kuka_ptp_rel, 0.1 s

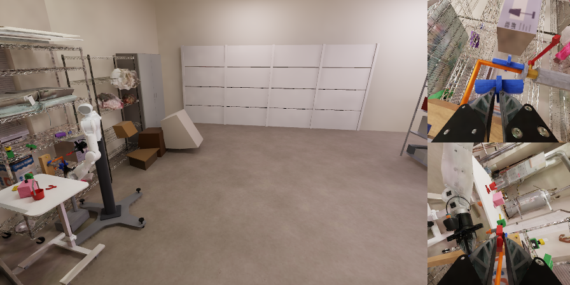R joints -33 -18 -40 -131 -29 13 -37, 235 -18 99, 54 83 -16, 39 -8 92, 13. L joints 93 -76 -65 -55 98 -41 55, 346 7 -62, 53 -84 11, -13 -21 -97, 9. Camera -412 2536 1026, -32 -88 -35, -94 35 0

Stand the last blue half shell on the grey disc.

R: GRIP(0.0)
L: PTP_REL {A1 -2.53, A2 0.11, A3 1.35, A4 1.30, A5 1.77, A6 -0.08, A7 0.27}
L: GRIP(0.0)
